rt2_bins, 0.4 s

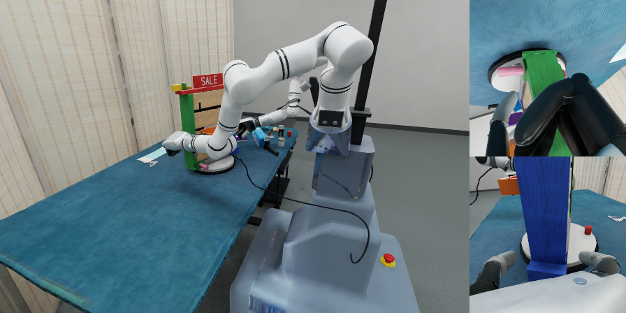R 426 -160 99, 17 95 -25, 98 -18 -5, 79, tips -5 77 140, -13 144 153, -15 87 76, -34 79 72, -51 80 66. L 521 138 114, 9 -75 -66, 96 -12 27, 83, tips 5 74 141, 18 147 151, 21 87 84, 37 78 73, 54 80 67. Camera 1 906 486, 34 -85 -40, -93 -37 -1

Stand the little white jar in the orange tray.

0 116 121 134 104 119 137 44 128 128 128 128 128 128 128 128 128 128 128 128 128 128 128 126 138 161 145 108 124 38 128 128 128 128 129 128 128 128 128 128 128 128 128 128 128
